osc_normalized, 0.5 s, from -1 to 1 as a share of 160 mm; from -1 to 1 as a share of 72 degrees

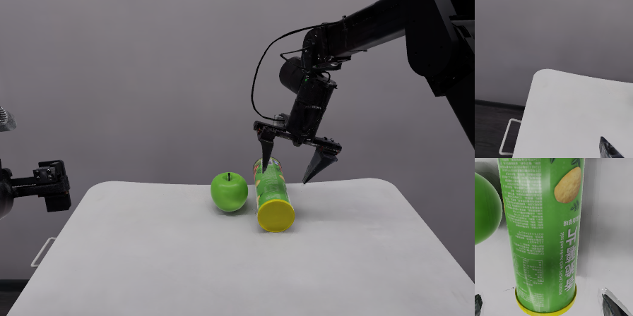R 438 -82 103, -2 28 -96, -2 -96 -28, 80. L 240 303 196, 96 3 -27, 6 -99 10, 88. Camera -227 28 447, 91 -2 -42, -3 -100 0

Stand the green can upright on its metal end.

[0.029, 0.096, -0.315, 0.000, 0.000, 0.000, -0.83, 0.000, 0.000, 0.000, 0.000, 0.000, 0.000, -1.00]
